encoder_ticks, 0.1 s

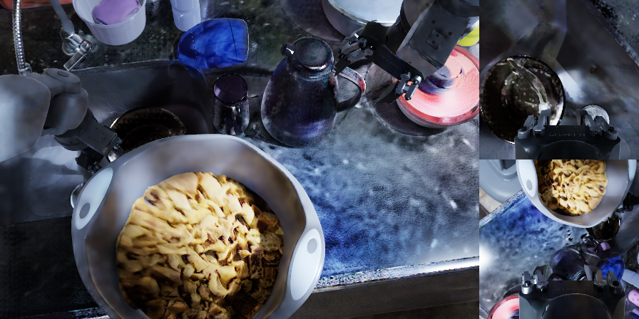R joints -128 -30 107 107 17 7 -83, 440 -221 535, 15 20 -97, 61 75 25, 64. L joints 158 68 -62 -63 -28 -11 35, 551 193 127, 4 -12 -99, -76 64 -10, 42. Camera 81 -11 1168, 40 -5 -92, -13 -99 0
592,1709,3264,3265,2246,2125,1105,64,3845,2824,1344,1327,1732,1928,2448,42

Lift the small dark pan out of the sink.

592,1709,3264,3265,2246,2125,1105,64,3882,2841,1342,1364,1731,1924,2438,42
